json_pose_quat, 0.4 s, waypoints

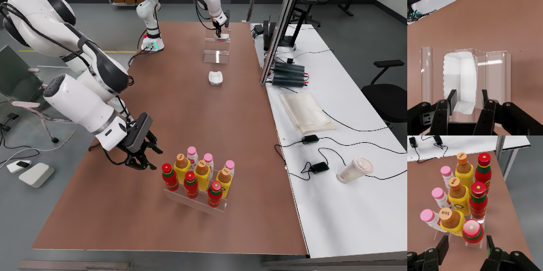R 355 -945 367, 53 -7 -85, -14 -99 -1, 62. L 611 303 249, 21 45 -87, -7 -88 -47, 39. Camera 534 -1246 930, -2 59 -80, 100 4 0
{"right": {"position": [0.355, -0.945, 0.367], "rotation": [0.016, 0.959, -0.070, 0.276], "gripper": 0.062}, "left": {"position": [0.611, 0.303, 0.249], "rotation": [0.238, -0.965, 0.061, -0.096], "gripper": 0.039}}

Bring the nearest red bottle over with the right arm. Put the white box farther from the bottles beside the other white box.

{"right": {"rotation": [0.016, 0.959, -0.071, 0.276]}, "left": {"position": [0.620, 0.298, 0.245], "rotation": [0.230, -0.967, 0.061, -0.094], "gripper": 0.040}}
